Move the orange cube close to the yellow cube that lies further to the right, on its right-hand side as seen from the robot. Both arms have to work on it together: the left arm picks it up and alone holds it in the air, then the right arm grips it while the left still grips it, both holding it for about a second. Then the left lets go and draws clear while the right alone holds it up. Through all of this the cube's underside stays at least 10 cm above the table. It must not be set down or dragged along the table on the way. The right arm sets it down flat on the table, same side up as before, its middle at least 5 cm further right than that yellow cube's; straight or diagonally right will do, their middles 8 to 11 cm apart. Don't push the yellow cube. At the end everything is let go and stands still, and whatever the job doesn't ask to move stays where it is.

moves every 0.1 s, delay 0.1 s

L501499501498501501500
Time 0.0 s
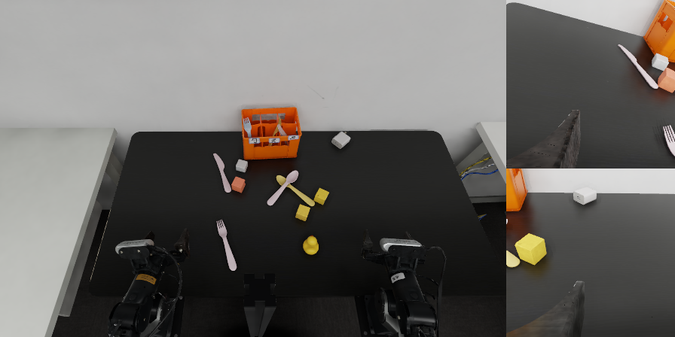C557 R588692320510538592600496491100 L442690321515535592596473495100

L503498501496502501500
L507495505490505503500
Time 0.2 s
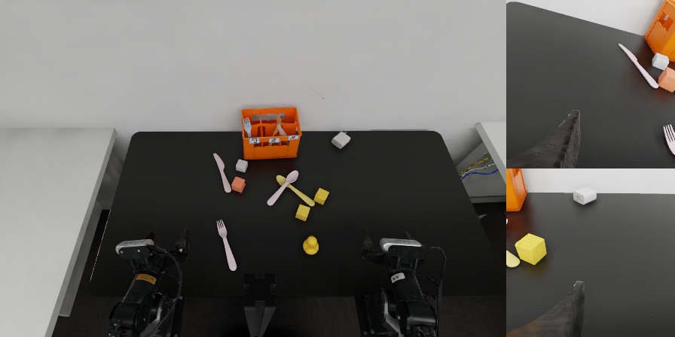C557 R588692320510538592600496491100 L442690321515536592596473495100

L511491508486507505500
L516488516483509507500
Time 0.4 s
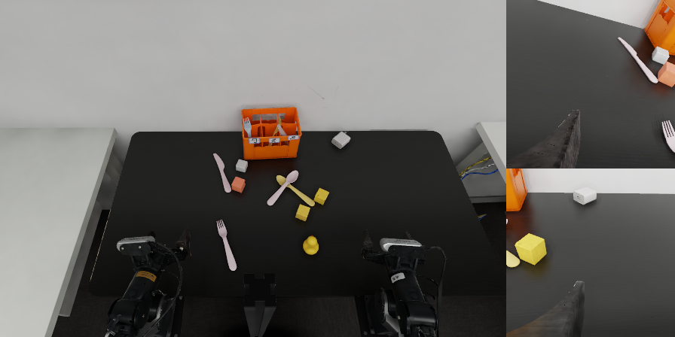C557 R588692320510538592600496491100 L443690322517542589596474494100

L519488522481511509500
L523491529482512510500
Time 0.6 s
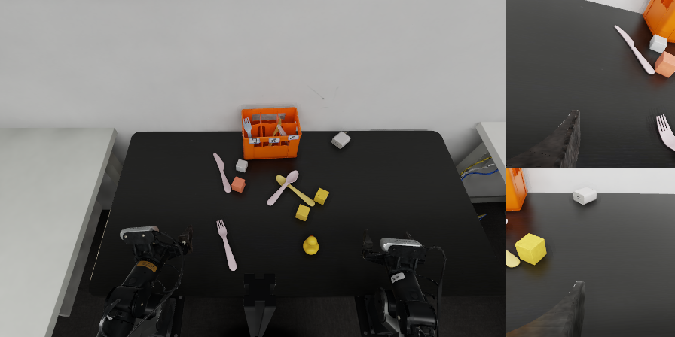C557 R588692320510538592600496491100 L446688324520551583597476492100

L525494533484511510500
L521497527488508508500
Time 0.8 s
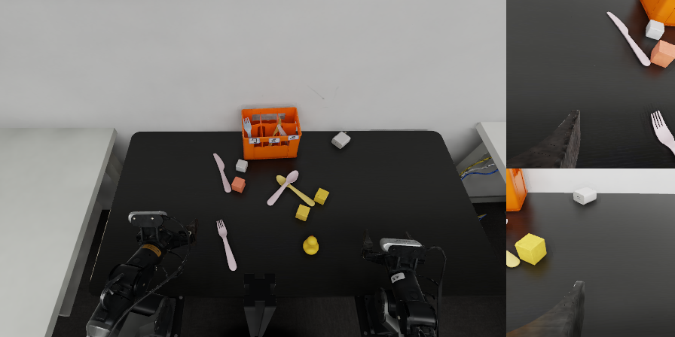C557 R588692320510538592600496491100 L449686329522561576597481487100

L522500528490507507500
L524504529490508507500
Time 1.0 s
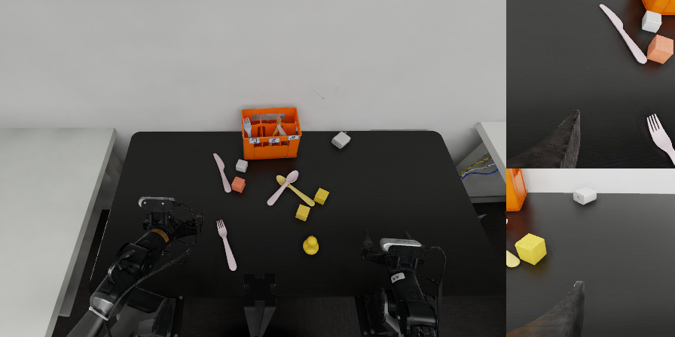C557 R588692320510538592600496491100 L453685333523567571597485483100

L527506533489508507500
L520504524493506505500
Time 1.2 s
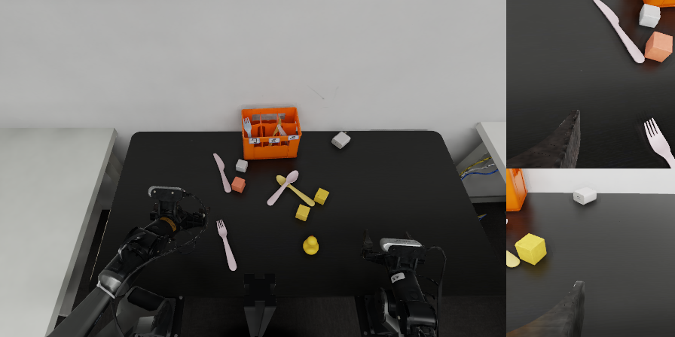C557 R588692320510538592600496491100 L457686338523572565597487481100

L521507522494507505500
L524511524493507506500
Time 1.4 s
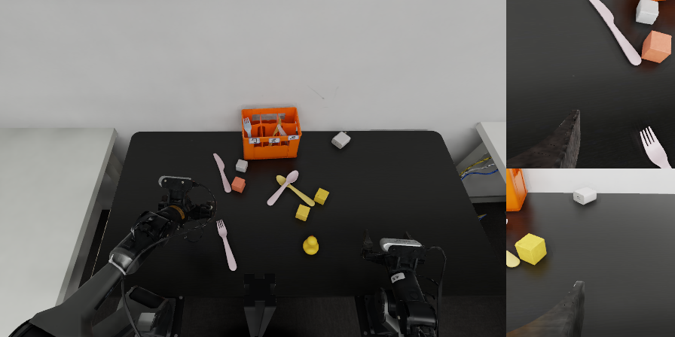C557 R588692320510538592600496491100 L460688343522576561597488479100

L529512529493509507500
L522510522495506505500
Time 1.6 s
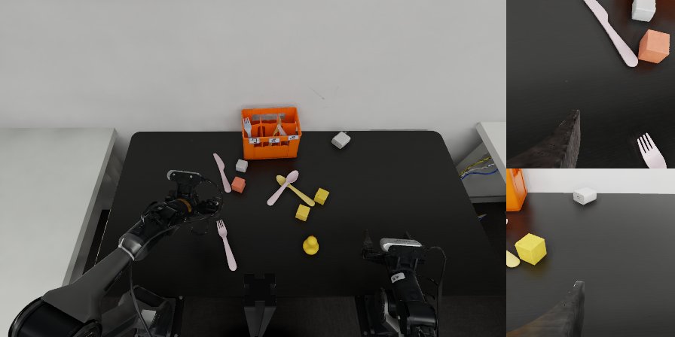C557 R588692320510538592600496491100 L464689347522579557596490475100

L522512520496506505500
L525516521495507506500
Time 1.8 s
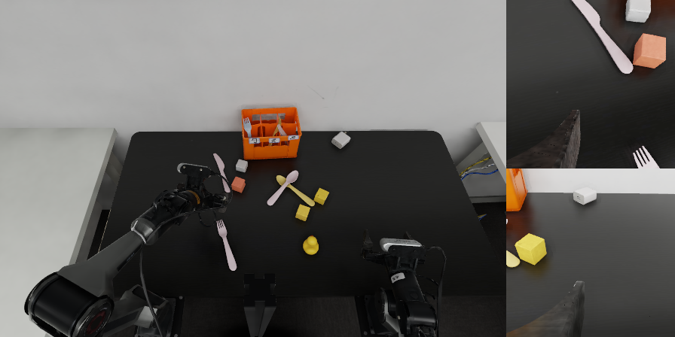C557 R588692320510538592600496491100 L468691350522581554596492472100

L527517523495507506500
L523514519496505504500
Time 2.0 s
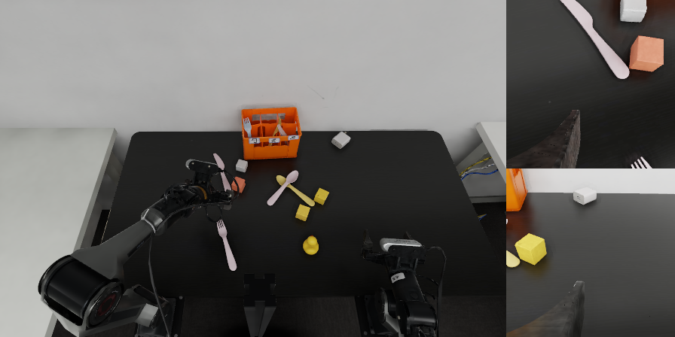C557 R588692320510538592600496491100 L472694354521583551595495469100

L519513514497504504500
L517512511498504503500
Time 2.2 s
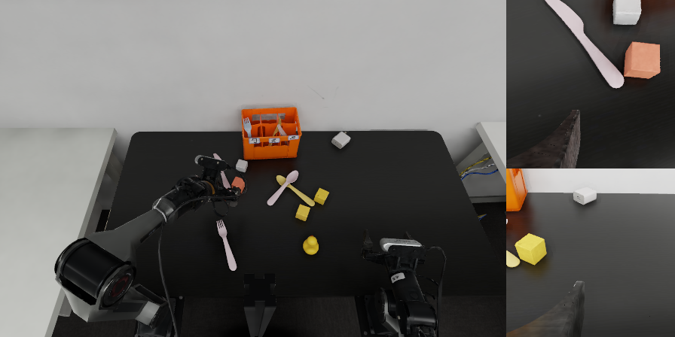C557 R588692320510538592600496491100 L475696357521585548594496466100

L515512510498503503500
L513510508498503502500
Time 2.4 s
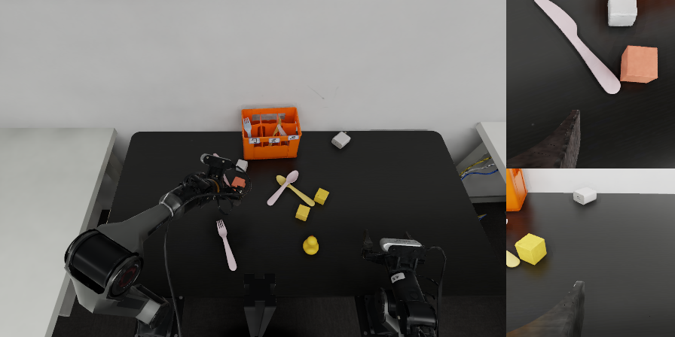C557 R588692320510538592600496491100 L478698359520586547594497465100

L511508507499502502500
L510506506
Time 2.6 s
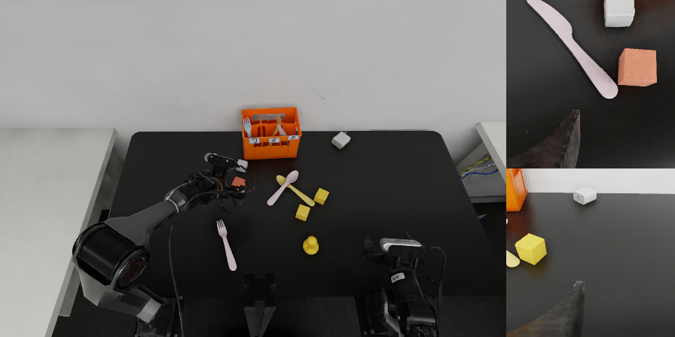C557 R588692320510538592600496491100 L479700360520587546593498464100

L509505505499502501500
L509505505
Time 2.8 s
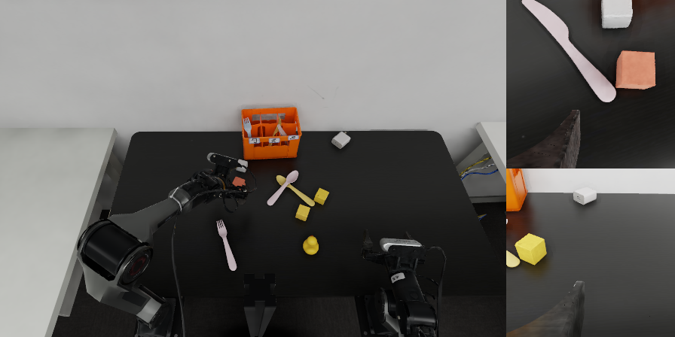C557 R588692320510538592600496491100 L481701361520587545593498463100

L509505505499502501500
L508505504
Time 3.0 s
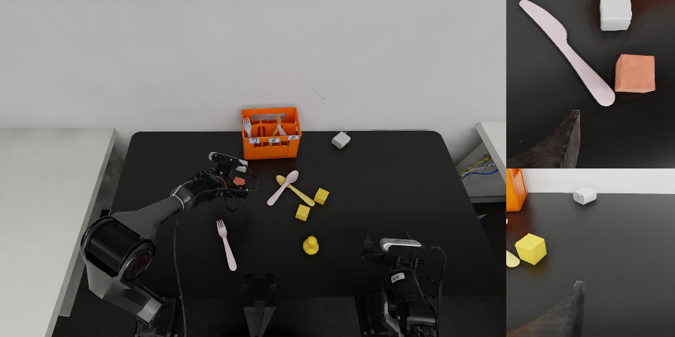C557 R588692320510538592600496491100 L482702362519587545593499463100

L506503502
L505502501
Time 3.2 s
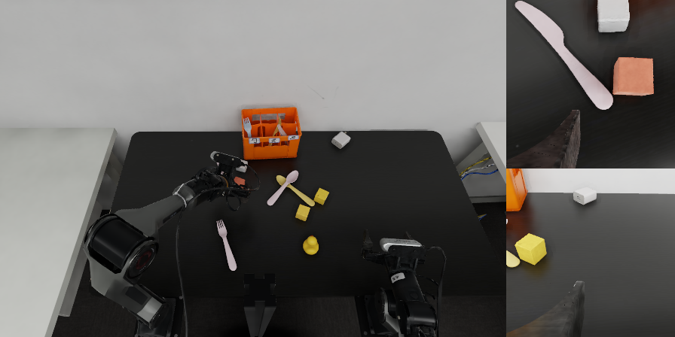C557 R588692320510538592600496491100 L482702362519587545593499462100

L504501500
L503501500
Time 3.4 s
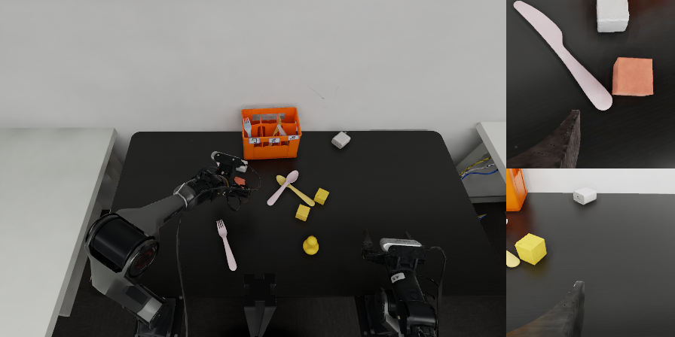C557 R588692320510538592600496491100 L483702362519587544593499462100

L503501500
L503501500
L502501500
hold
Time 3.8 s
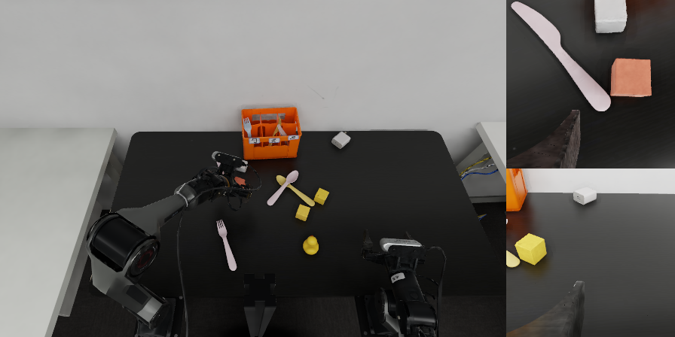C557 R588692320510538592600496491100 L483703363520587544592499462100

hold
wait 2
L501506504500501501460
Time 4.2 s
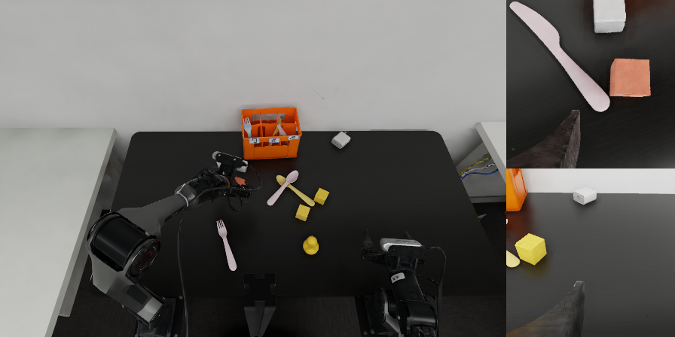C557 R588692320510538592600496491100 L483703362520588544592499462100

L503512508500502501460
L504518512500503501472
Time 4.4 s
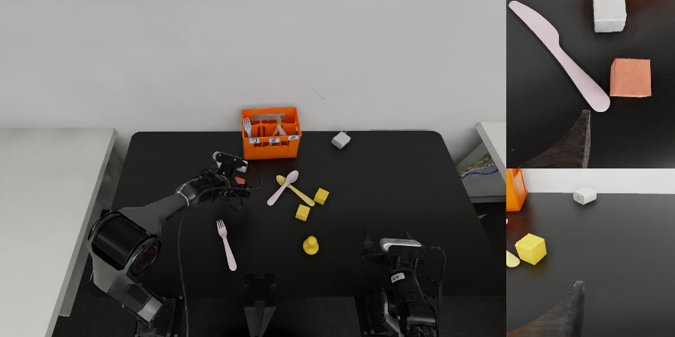C557 R588692320510538592600496491100 L484704363519588543592499462075

L504518514501503500491
L505516514
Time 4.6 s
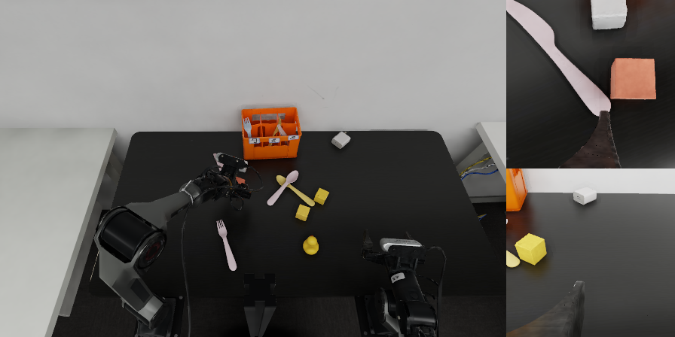C557 R588692320510538592600496491100 L484708364519589542591500459058

L503510512
L502508510
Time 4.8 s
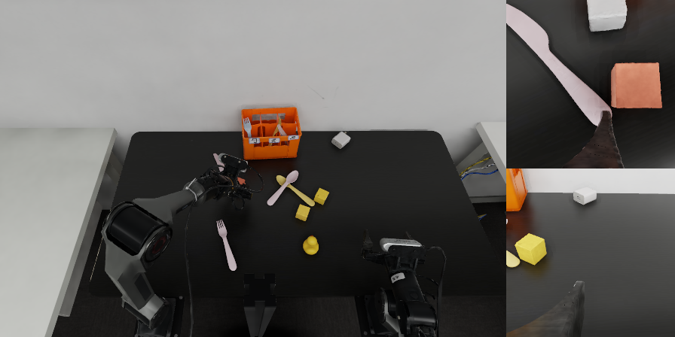C557 R588692320510538592600496491100 L485711365519589542590501457057

L501506510
L501506509
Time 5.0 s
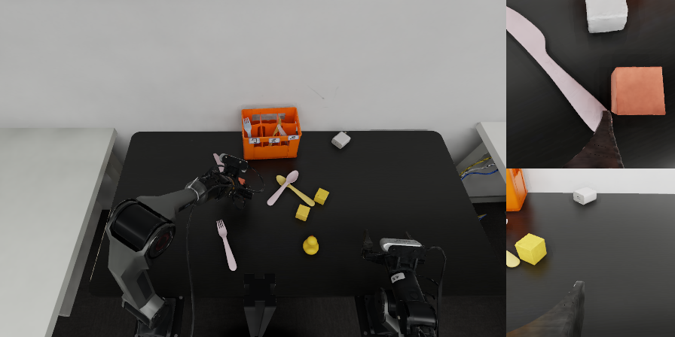C557 R588692320510538592600496491100 L486712366519589542590501457057

L501506509
L501505509
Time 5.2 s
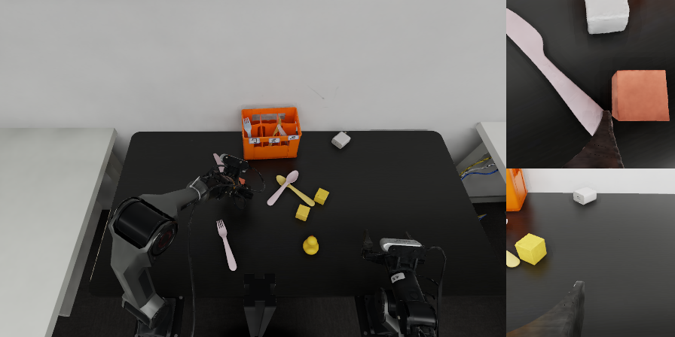C557 R588692320510538592600496491100 L486714367519589542590500457057

L500505509
L500504508
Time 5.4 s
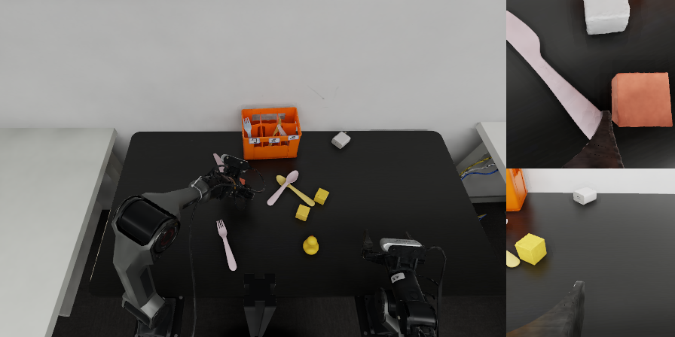C557 R588692320510538592600496491100 L487715368520589542590500457057

L499502507
L498499505
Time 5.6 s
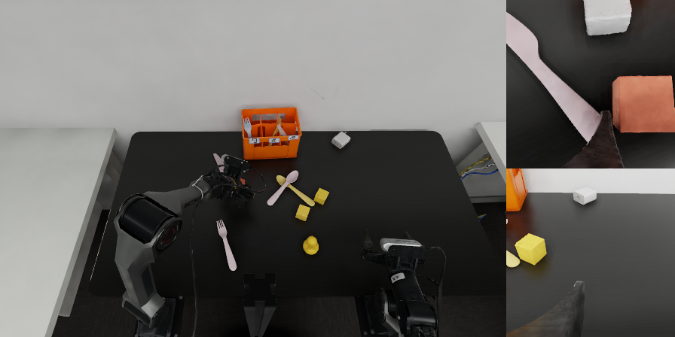C557 R588692320510538592600496491100 L487716368520589542590500457057

L498498505
L498498505
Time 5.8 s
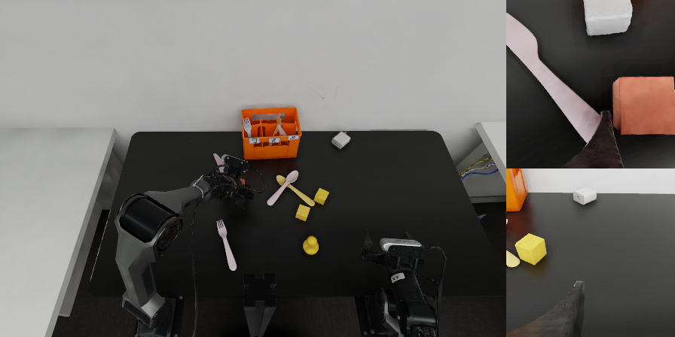C557 R588692320510538592600496491100 L487716368520589542590500457057

L498498504
L499498503
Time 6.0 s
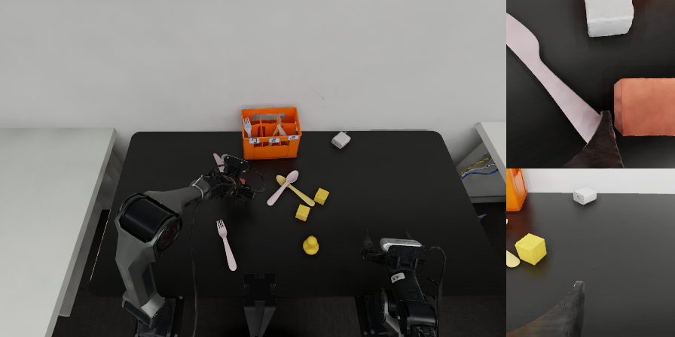C557 R588692320510538592600496491100 L487716369520588542591500458057

L499499502
hold
